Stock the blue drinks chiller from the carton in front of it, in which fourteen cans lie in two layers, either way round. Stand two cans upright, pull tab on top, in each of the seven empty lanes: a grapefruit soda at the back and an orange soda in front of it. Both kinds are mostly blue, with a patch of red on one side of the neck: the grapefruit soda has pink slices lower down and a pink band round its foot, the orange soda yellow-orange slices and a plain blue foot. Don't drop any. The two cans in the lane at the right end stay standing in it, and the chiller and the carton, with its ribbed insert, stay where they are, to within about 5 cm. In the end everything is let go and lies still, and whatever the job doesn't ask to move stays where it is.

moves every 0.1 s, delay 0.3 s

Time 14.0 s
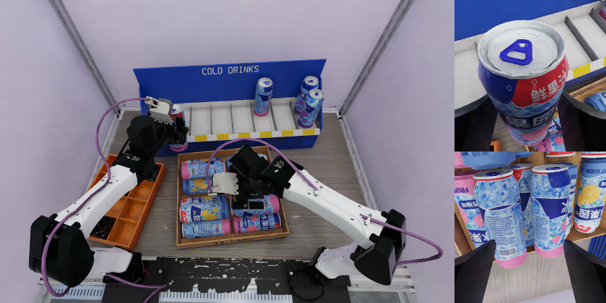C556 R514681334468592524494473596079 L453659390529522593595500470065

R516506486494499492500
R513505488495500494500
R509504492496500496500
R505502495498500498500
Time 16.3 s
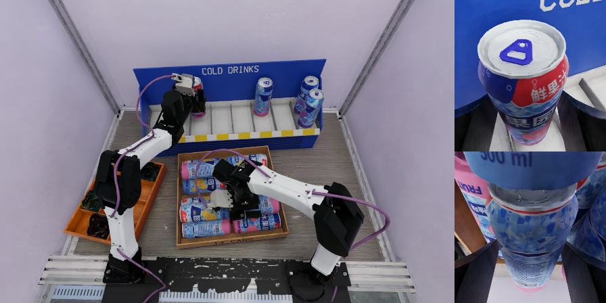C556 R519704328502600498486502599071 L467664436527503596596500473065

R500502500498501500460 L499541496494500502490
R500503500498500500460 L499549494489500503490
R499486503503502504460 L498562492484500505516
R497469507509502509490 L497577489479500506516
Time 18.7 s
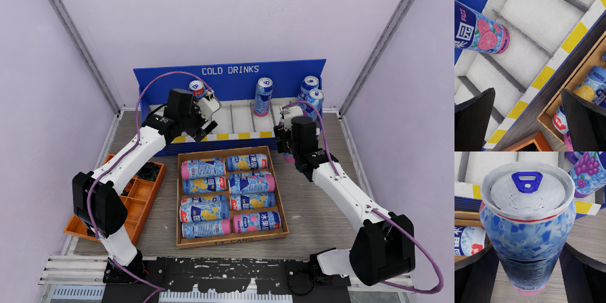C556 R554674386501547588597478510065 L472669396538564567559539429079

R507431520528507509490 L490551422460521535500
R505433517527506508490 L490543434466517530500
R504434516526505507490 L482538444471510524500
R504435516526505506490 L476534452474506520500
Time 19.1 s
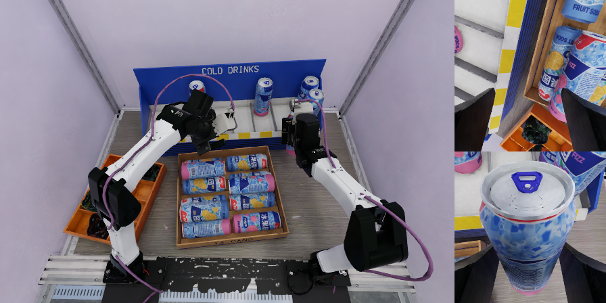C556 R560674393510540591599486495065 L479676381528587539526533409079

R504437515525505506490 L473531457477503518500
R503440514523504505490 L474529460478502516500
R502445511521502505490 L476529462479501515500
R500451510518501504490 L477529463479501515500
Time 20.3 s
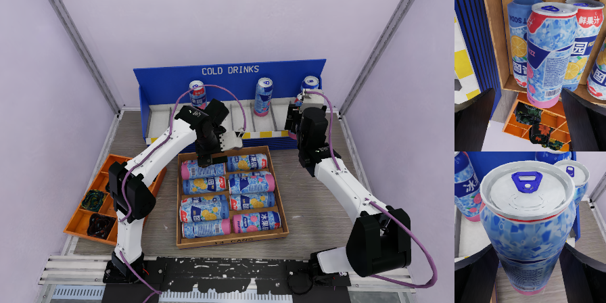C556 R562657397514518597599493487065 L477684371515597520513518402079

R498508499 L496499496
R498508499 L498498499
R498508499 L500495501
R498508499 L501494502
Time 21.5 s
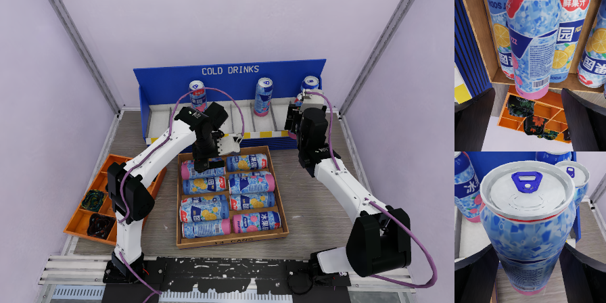C556 R562657397514518597599494487065 L474685366510598514511513401079

R500502500
R500502500
R500502500
hold
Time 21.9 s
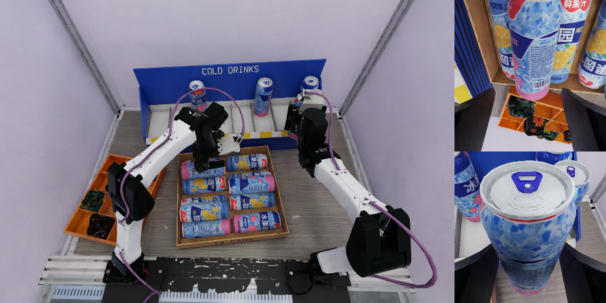C556 R562657397514518597599494487065 L474685367511598514512513402079

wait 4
R498494511504500501490 L501508500497500502500
R496487522509500502490 L502516501496500503500
R493487539511499503490 L505526503494500504500
R491485552512498503490 L508536505492501506500
R490482568513498504490 L508544504490501507500
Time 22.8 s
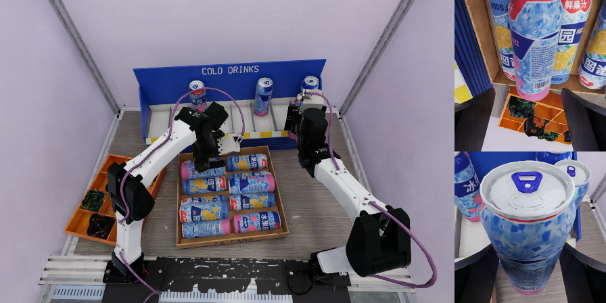C556 R561658399514518597599494487065 L474685367511598515512513402079

R490476578515499504490 L507543503490501507500
R490470580516499504490 L505536501492501506500
R490470575516500504490 L504530500493501505500
R491470562516499504490 L503525499494501504492
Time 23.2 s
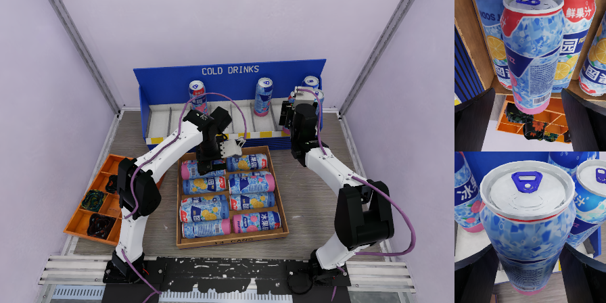C556 R559666416513517598599494488065 L475696367505600506511506401079

R494471552516500504490 L501524498495501504492
R497491532511500503490 L501519498496501503493
R500510517506500502490 L502515498496501503500
R501515506504500501490 L501514497496501503460
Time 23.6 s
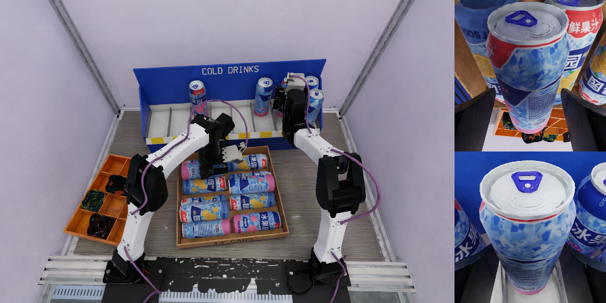C556 R556668435512511599599497488065 L475702367501600501511501401075

R502516502503500501490 L501514497496501503460
R502528499497500500490 L501513501498501502460
R502544497489500498490 L501513501498501503460
R503559494483500497516 L502491506505499499460
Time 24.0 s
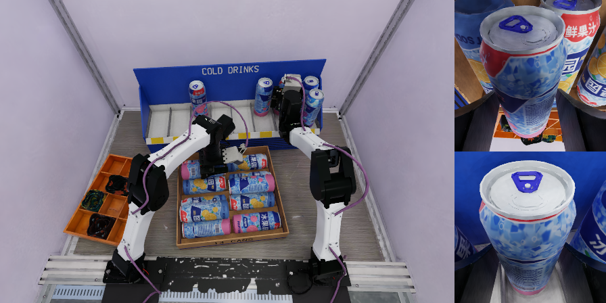C556 R556673440512507599599498488065 L475703366501600499511499401064

R503574491478500496516 L504469511512498496490
R499561485481500497515 L502461520518491491490
R496548480484501497500 L499454529524483487490
R493544464483499495500 L491444538533475482490
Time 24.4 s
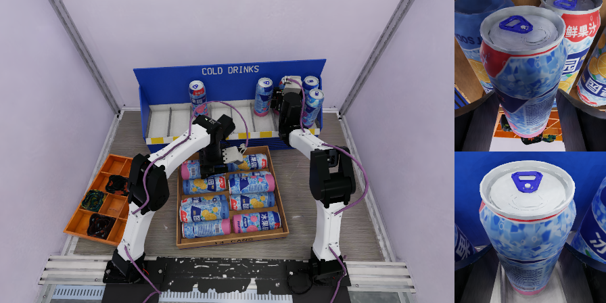C556 R556673440512505599599498488072 L475703366501600499511499401064

R492533452483497493500 L485434545539468479490
R485527440478491486500 L471427547543463478490
R480521437474485480500 L463421547546460477490
R478521434470479475500 L460422542546459476490
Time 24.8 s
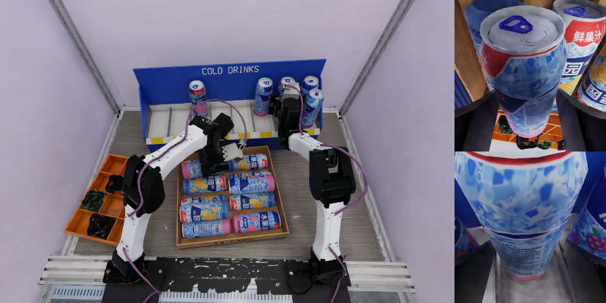C556 R555683434512514598599496489080 L475700370509599513523511403064

R477531430464475471500 L461421539547460475490
R475538424461472468500 L460420540549459474490
R474540421459470467500 L457418541551458473490
R474543416459469466500 L453415540553458472490
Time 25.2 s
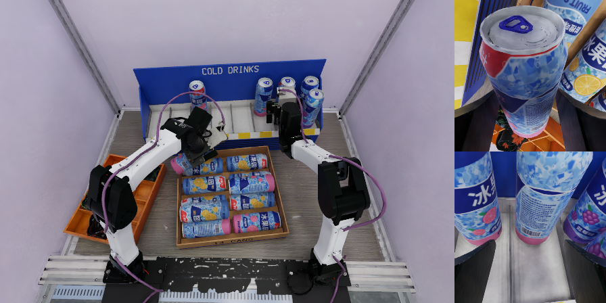C556 R550675422503518598599483500080 L464690376511590542553530421064

R476544414459468465500 L450411538555458471490
R478544411459466465500 L448408534557458471490
R479541408459464464500 L447404531558459471490
R482537405459463465500 L447407525557461472490
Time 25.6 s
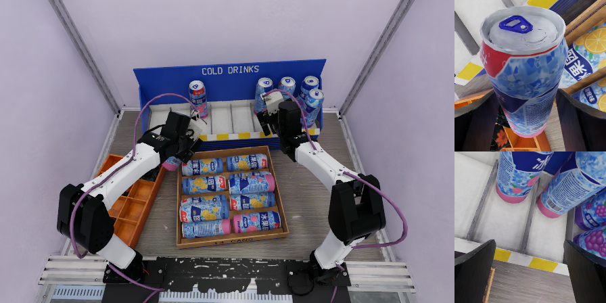C556 R541673406487539591588462529080 L451683381504573569581538455064

R485534402459462465500 L447411520555463474490
R489532400459462465500 L453419516548469479490
R492531398459462464500 L459426513541474483490
R492530401461462465500 L472429512535481487490
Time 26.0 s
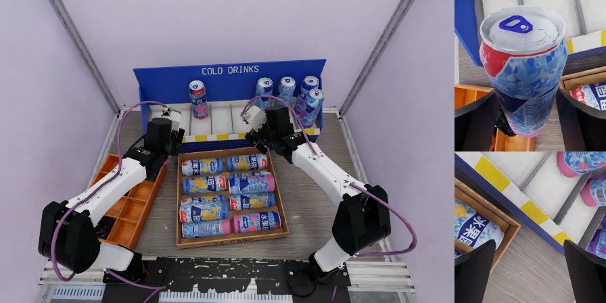C556 R531677388475565572561453564080 L437677386487549586595532496064

R491531405462463466500 L482432510531487489490
R494533419466469470500 L488435508528491491490
R497533431470475473500 L491438507526493491490
R509527447476484479500 L491440506525494492490
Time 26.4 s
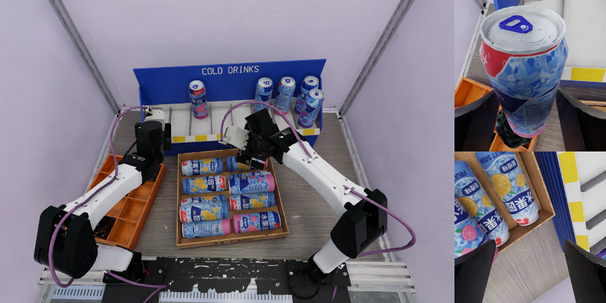C556 R520676369472583548523458588080 L427674388472536589595524520064

R517521460480491483500 L491440505524494492490
R522518467483495485500 L492443505523494493490
R522516471484497486500 L494450505520496494490
R521516472485498487500 L498462507516498495490
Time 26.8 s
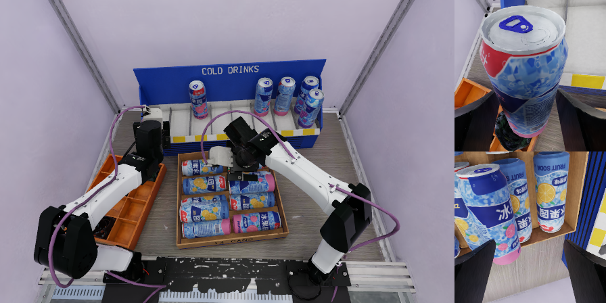C556 R512680357475592530496468595080 L426671388471533590595521523064

R520516473485498487500 L502476509511500497490
R520516473485498488500 L504486509507501498490
R519513475487498489500 L505491507505502499490
R517509477489499491500 L505494506503502499490
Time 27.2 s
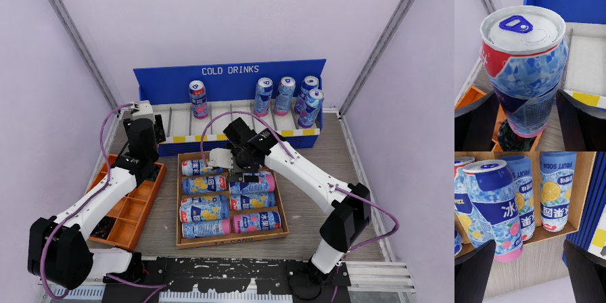C556 R513681356477593527494470595080 L424660388467521592594513531064

R515504480492499493500 L504497505
R513503484493500494500 L504500503
R511502488495500495500 L504501503
R508501491496500497500 L503502503
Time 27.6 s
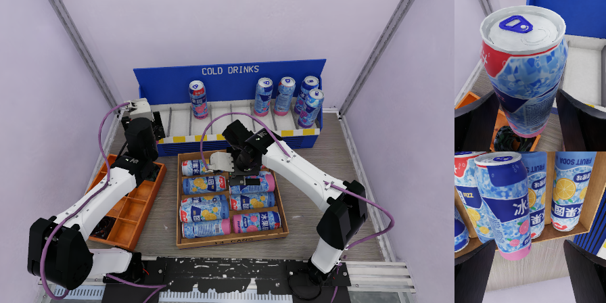C556 R515684353482596520491478597080 L424657389467516593594509532064

R505500495 L503501502
R502500498 L503501501
hold
hold
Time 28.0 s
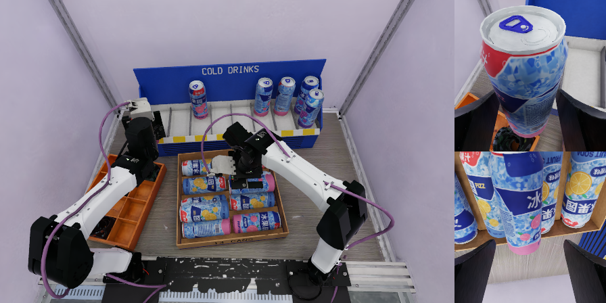C556 R517684350486598515490483598080 L424657390467517593594509532064

R500499502
R500499502
R500499502
R500499502
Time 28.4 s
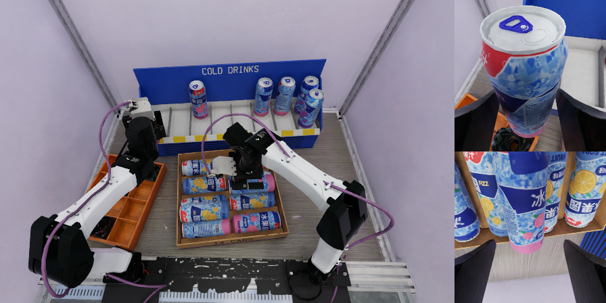C556 R517684349486598514490484598080 L425657390468517593595509531064

R500499502
R500499502
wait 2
R497506502500500499500 L501492511505501499490
R496512502498500497500 L503483522511502498490
R494524503495499495500 L502481539515503499490
R493535504493499492500 L498481550517502500490
R494541502491499491500 L493489562515501501490
R496540500491499491500 L491496569513500500490
R497534499492499492500 L491497570512501500490
R498530498493499493500 L492496567512501500490
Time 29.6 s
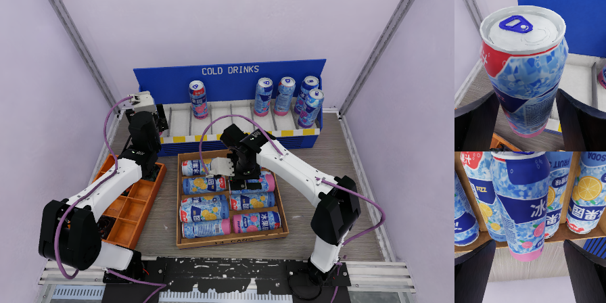C556 R516690350490599510489489599080 L425656401469510595595506530064

R501527497494499493491 L494494554512501500490
R503525495493500494491 L495492544513501499490
R504519495495500495493 L496509524508501500490
R504515495496500496500 L497527510504501500490
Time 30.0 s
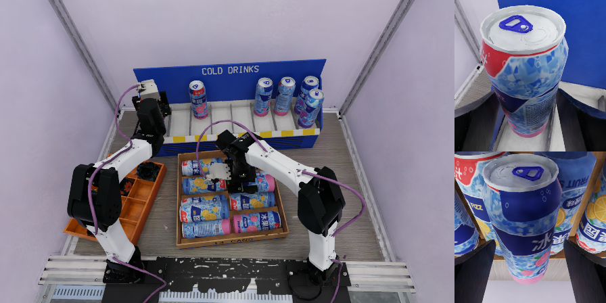C556 R516700350497600502488498599079 L423662423468505595595504532064

R503511496497500496460 L497531501501501501490
R504510496497500496460 L497533497499501501490
R503510498498500497460 L497540494493501502490
R503510499498500496460 L497546492489501502490
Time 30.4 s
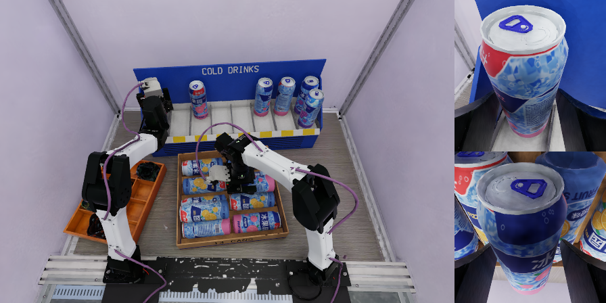C556 R516703350499600498488502599068 L422667432467501595595502533064

R501489503504501501460 L496554489485501503516
R499469507510501506490 L496567486480501503516
R493458516516508513490 L500557481483500503516
R488448524521514520490 L504549475484499504500
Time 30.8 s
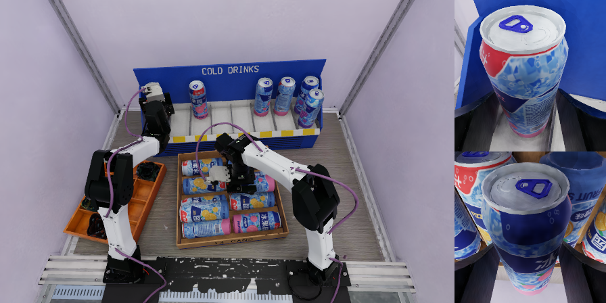C556 R516703349499600497488502599065 L422672432467502595595503533064

R484439534526520529490 L508548462482499504500
R483435539527525534490 L509542452481499504500
R485433544526528538490 L515538437476500504500
R485432549526530542490 L516539429471501505500
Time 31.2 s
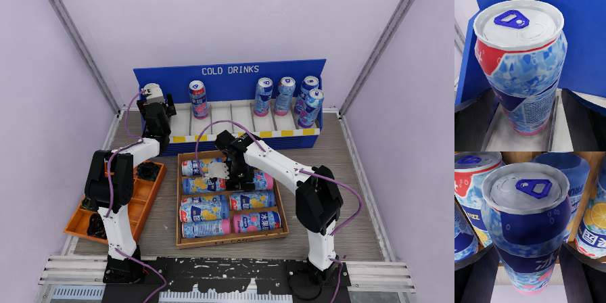C556 R513699352492599506493494600065 L422674431467502594594503533079

R483430552527531545490 L516539422466501506500
R481426554528530548490 L514540418462501507500
R482419556529530551490 L513540416460502508500
R483413558530530553490 L512539414459502509500
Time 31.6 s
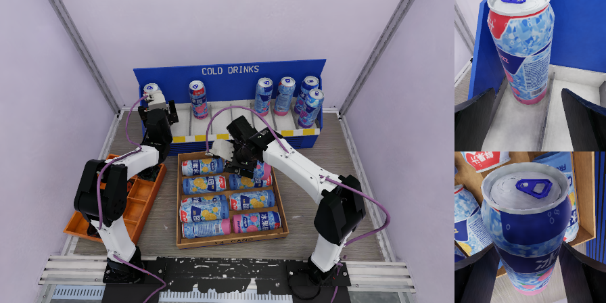C556 R511686365467588534527474593065 L428670416469507595595506531079

R487408558531529554490 L512539416461503509500
R490402556532528555490 L513537420464504509500
R493405551532525553490 L512535433469505509500
R497407546532523550490 L510530444474505508500
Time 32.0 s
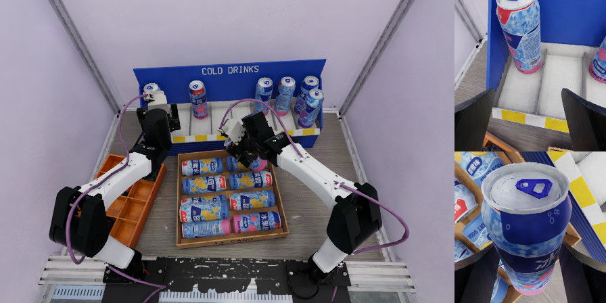C556 R510680375456571555557475578065 L434661400473518594596511525079

R499417538528519541490 L502534459478502508500
R501425533525515533490 L496541470480500508500
R500427525523511526490 L492546477481498509500
R499431520522507521490 L491546480481498509500
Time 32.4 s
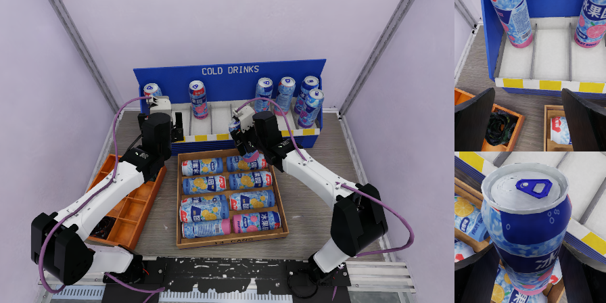C556 R510676387453547574582492557065 L442656385481529594598514516079

R499436515520505517490 L492544481482498508500
R499440512519504514490 L493543482483498508500
R500442511518504513490 L493541483484499508500
R500442511518504513490 L494537485486499507500
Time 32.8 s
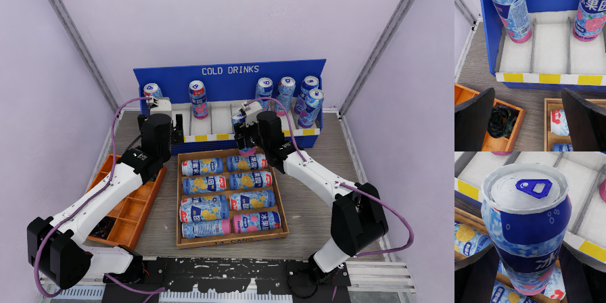C556 R510673390454539579586498551065 L441657383480531593598515516079

R500443511518503512490 L494533487487500506500
R500446510518503511490 L495524490490500505500
R499450508517502509490 L497514494494500503500
R498460507514501508490 L498505497497500502500
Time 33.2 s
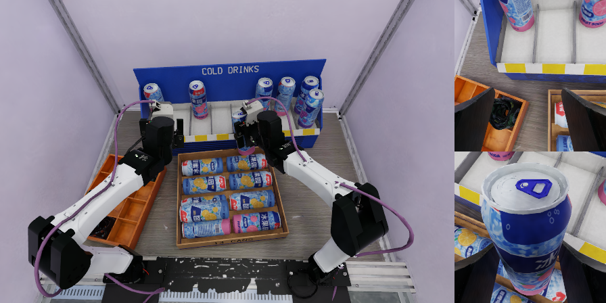C556 R510671391454537581587499550065 L441662381478537590597520515079

R496473507510500506490
R496487506506499503490
R496496505503499501490 L500498501
R497500503 L501497501
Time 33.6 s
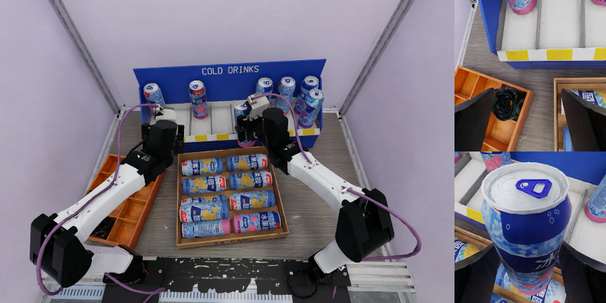C556 R511660392454525585588500547065 L439667379476543587596524514079

R497502502 L501497501
R498504502 L501497501
R498505502 L500498501
R498505501 L500498501
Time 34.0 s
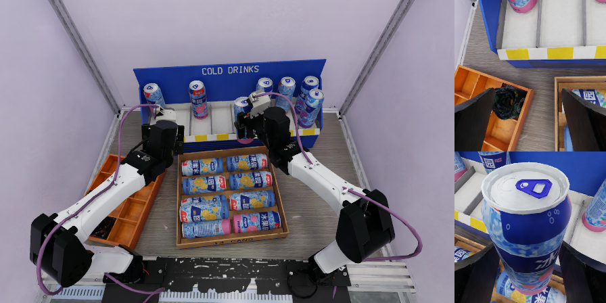C556 R510657393454520586588500547065 L439668379476543587596525514079

R499506502 L500498501
R499505502 L500498501
R499505501 L500498501
R499503501 L500498501
L500498501
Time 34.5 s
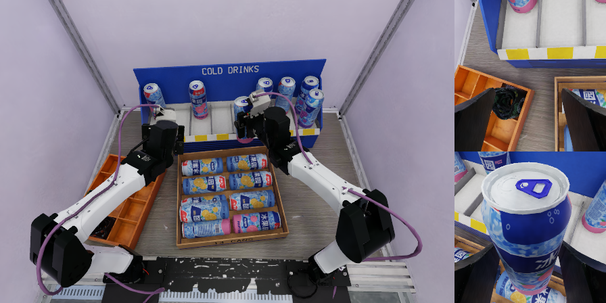C556 R510657393454520586588500547065 L439668378476543587596525514079

L500498501
L500498501
R495490509505500503490 L500498501
R490482517509500505490 L500498501
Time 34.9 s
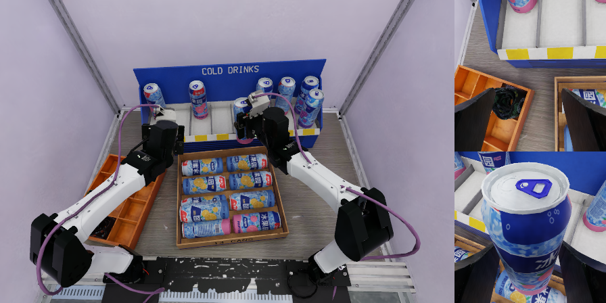C556 R510659394454520586588500547065 L439667379476543587596525514079

R483481530512500507490 L500498501
R478478539513500508490 L500498501
R471478551514500508490
R467478559514500508490
R465480562513500507490
R465483562511500507490
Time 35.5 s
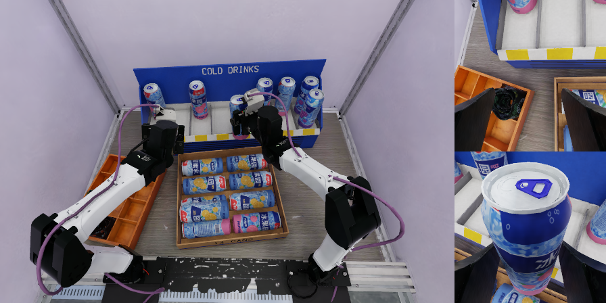C556 R505661402453516587588500547065 L439667379476543587596525514079

R471486553508500505490
R475487545506500504490
R481486534507500504490
R484486527507500504490
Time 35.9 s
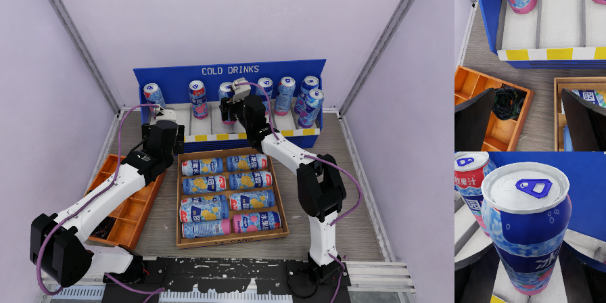C556 R495664422453507588588499547065 L439667379476543587596525514079

R491503515505500503490
R495518507503500502490
R499521501501500501490
R500521498
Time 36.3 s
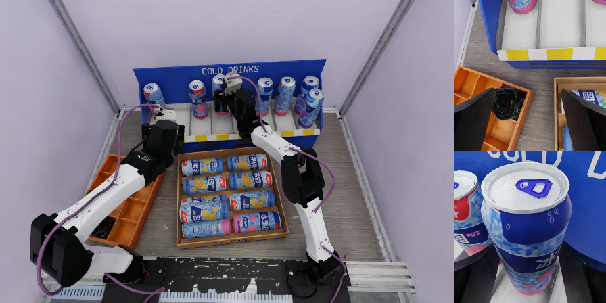C556 R488666434453502588588499547065 L439667379476543587596525514079

R501533497495500498490
R501545496491500495490
R503561494485500492516
R504578491481500490516
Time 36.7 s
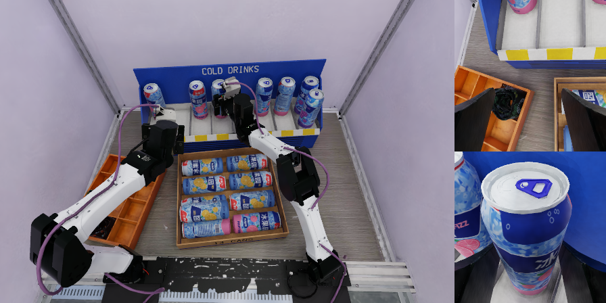C556 R488672435453502588588499547065 L439667379476543587596525514079

R506563488484500491515 L506503494495504501500
R507551485486500493500 L511507488490507503500
R514549475484500493500 L524514480484514505500
R519539465483501494500 L537523472478520507500
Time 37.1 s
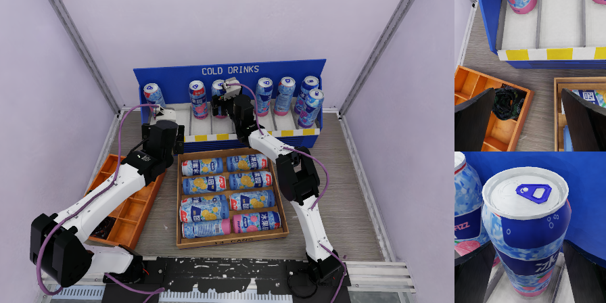C556 R488672436453499588588499547078 L439667379476543587596525514079

R529535453476503496500 L553532464473527508500
R535529447470506499500 L561536458470531509500
R542517446463510504500 L567536452468534510500
R547516446456514507500 L568534448468536511500
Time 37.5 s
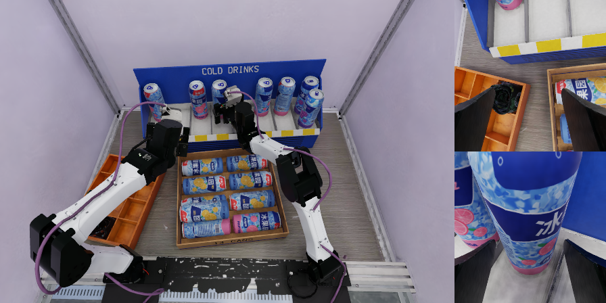C556 R491681429453507588588500547079 L448668374486551585596529498079

R553513444451517509500 L567533445468536511500
R558514440447519511500 L565534443468536511500
R559518435445521511500 L563534440468536512500
R559518433444522512500 L562533438468536512500
